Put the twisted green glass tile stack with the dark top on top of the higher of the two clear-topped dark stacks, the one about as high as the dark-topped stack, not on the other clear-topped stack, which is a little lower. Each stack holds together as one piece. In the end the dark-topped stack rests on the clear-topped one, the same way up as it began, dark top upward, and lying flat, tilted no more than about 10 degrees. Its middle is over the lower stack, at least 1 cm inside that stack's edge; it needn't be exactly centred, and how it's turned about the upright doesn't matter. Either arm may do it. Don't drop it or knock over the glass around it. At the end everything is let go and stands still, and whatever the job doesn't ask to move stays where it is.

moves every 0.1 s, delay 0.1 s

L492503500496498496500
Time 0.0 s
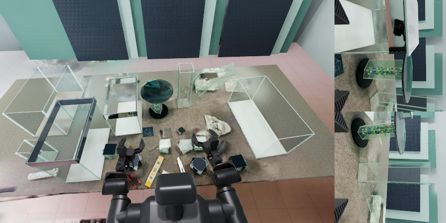C552 R550733393476524594597500524108e573765269 L438740385509528596600501490108e434769258

L484506500492497493500
L475504502490493491500
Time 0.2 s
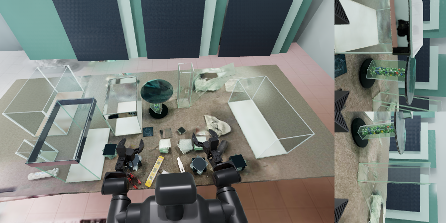C552 R550733393476524594597500524108e573765269 L436743384509534594600495492108e435769263

L471505502489491490500
L469503501490489489500e461490527
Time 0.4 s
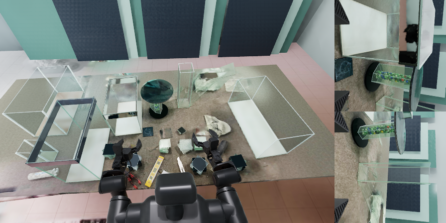C552 R550733393476524594597500524108e573765269 L432743385508539592599487497108e436769269

L475506501491491494500e454490513
L469506499489488493500e455488518
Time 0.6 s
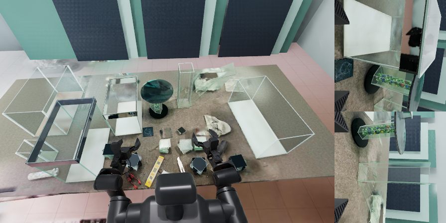C552 R550733393476524594597500524108e573765269 L430746386506542590599485501108e432768271

L461507497487483490500e468489523
L455510496485479489500e470489519
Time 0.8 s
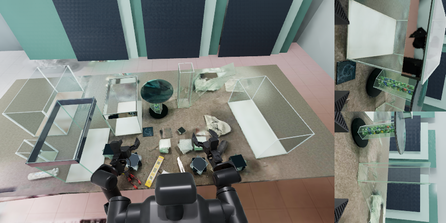C552 R550733393476524594597500524108e573765269 L427747386502546589598482507108e428767273

L453512496484477488500e470490512
L454516496484476489500e471490506
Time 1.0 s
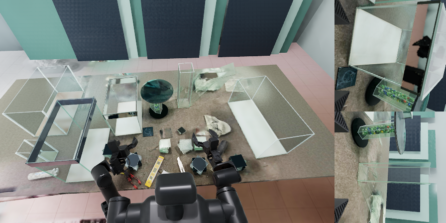C552 R550733393476524594597500524108e573765269 L422747386497550586596478516108e424766275

L461519497484476491500e477492503
L474518499488480494500
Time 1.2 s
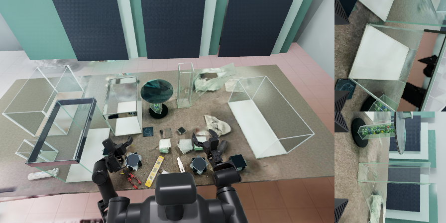C552 R550733393476524594597500524108e573765269 L411751384483562577587473541108e419764276

L484513501492483496500
L484511501493483497500e437471483
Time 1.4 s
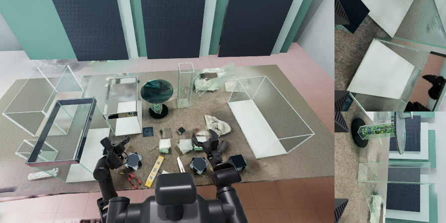C552 R550733393476524594597500524108e573765269 L407753385477567571580472553108e414762275

L483512499492484499500e408445482
L485516498491483500500e402417496
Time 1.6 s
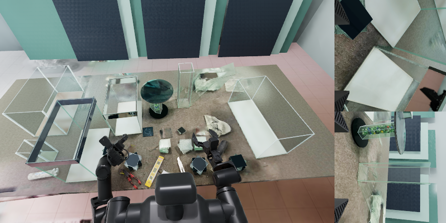C552 R550733393476524594597500524108e573765269 L403754385470570565573473563108e400754273

L485518497490482500500e414396517
L482519496490480501500e435385536
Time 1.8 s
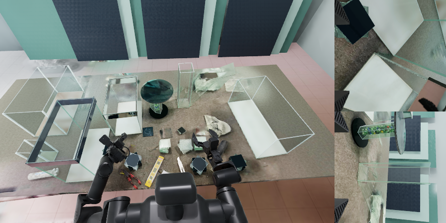C552 R550733393476524594597500524108e573765269 L403755385467573560568474568108e389743273

L474519494490477502500e459392545
L466520491489473502500e479395552
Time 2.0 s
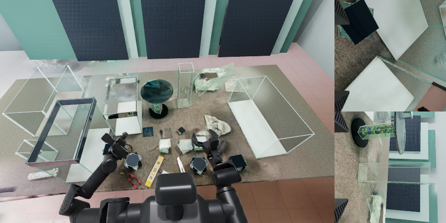C552 R550733393476524594597500524108e573765269 L404757387464575555564476573108e379729278

L453520488488467503500e494392560
L438521485487461505500e505389564
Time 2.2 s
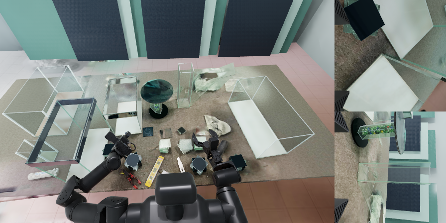C552 R550733393476524594597500524108e573765269 L410760388465579551561478576108e378719287

L427516483489462507500e505399550
L419508482491464509500e505408538
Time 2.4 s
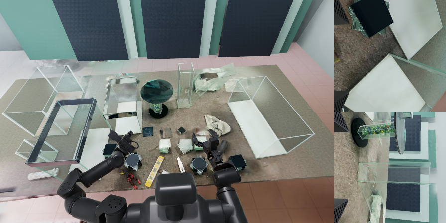C552 R550733393476524594597500524108e573765269 L413764388465582545557480580108e378713294

L416500483494468511500e503419525
L420494485497473511500e502432515
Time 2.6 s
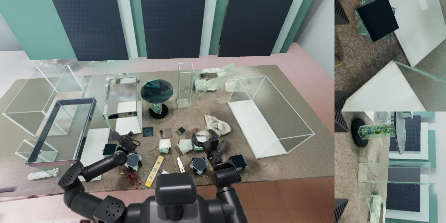C552 R550733393476524594597500524108e573765269 L409766387460584538549485586108e379704299

L429494488496472510500e509447519
L445498492495473508500e518461527
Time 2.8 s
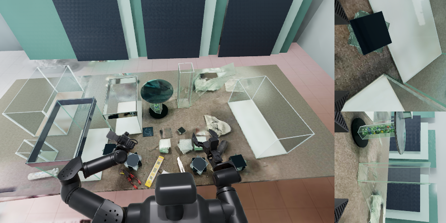C552 R550733393476524594597500524108e573765269 L396767383450582526533490594108e380695303

L471501500495479505500
L488506501495484502500
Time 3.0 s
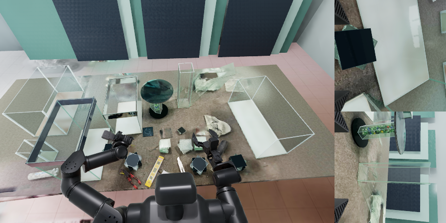C552 R550733393476524594597500524108e573765269 L390767383444581514518495598108e384690309

L492504501497489501500
L493504501499494501500
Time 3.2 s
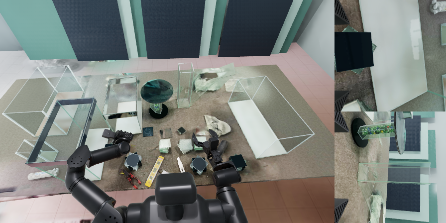C552 R550733393476524594597500524108e573765269 L388768383442581507509498600108e387689312

L494505501499496501500e509491508
L495507500499497500500e510489509
